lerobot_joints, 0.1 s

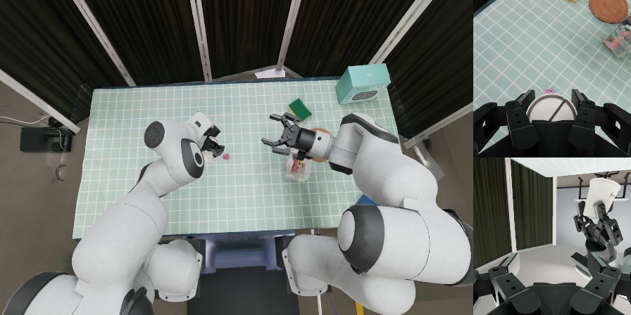R joints -8 -7 -5 -159 97 94 -17, 420 -101 284, 37 93 0, -93 37 0, 85. L joints -16 -24 -4 -161 -45 153 23, 398 80 221, 25 -41 -88, -77 -63 7, 48. Camera 52 20 1127, 30 -1 -95, -4 -100 0
{"right_j1.pos": -8.2, "right_j2.pos": -7.3, "right_j3.pos": -5.4, "right_j4.pos": -158.9, "right_j5.pos": 96.5, "right_j6.pos": 93.9, "right_j7.pos": -17.0, "right_grip.pos": 100, "left_j1.pos": -16.0, "left_j2.pos": -24.4, "left_j3.pos": -4.2, "left_j4.pos": -161.0, "left_j5.pos": -45.5, "left_j6.pos": 152.6, "left_j7.pos": 22.6, "left_grip.pos": 56}

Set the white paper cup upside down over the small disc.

{"right_j1.pos": -8.2, "right_j2.pos": -7.0, "right_j3.pos": -5.4, "right_j4.pos": -158.7, "right_j5.pos": 96.6, "right_j6.pos": 93.9, "right_j7.pos": -17.1, "right_grip.pos": 100, "left_j1.pos": -14.3, "left_j2.pos": -20.2, "left_j3.pos": -6.8, "left_j4.pos": -159.6, "left_j5.pos": -39.9, "left_j6.pos": 153.1, "left_j7.pos": 21.1, "left_grip.pos": 56}
